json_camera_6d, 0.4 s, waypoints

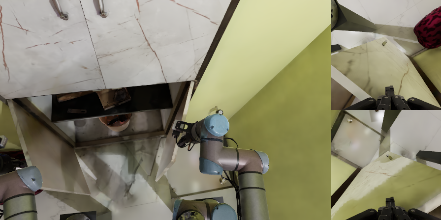R 82 129 1036, -29 26 92, -73 56 -39, 0. L -562 213 924, 5 20 98, -93 -35 12, 0. Camera 1999, 10 -36 -93
{"right": {"position": [0.082, 0.129, 1.036], "rotation": [0.614, 0.789, -0.030, -0.734, 0.556, -0.390], "gripper": 0.000}, "left": {"position": [-0.562, 0.213, 0.924], "rotation": [-0.366, 0.915, -0.167, -0.929, -0.350, 0.121], "gripper": 0.000}}

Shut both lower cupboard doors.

{"right": {"position": [0.052, 0.124, 1.034], "rotation": [0.581, 0.814, 0.021, -0.747, 0.543, -0.383], "gripper": 0.000}, "left": {"position": [-0.532, 0.203, 0.933], "rotation": [-0.354, 0.928, -0.114, -0.932, -0.340, 0.121], "gripper": 0.000}}
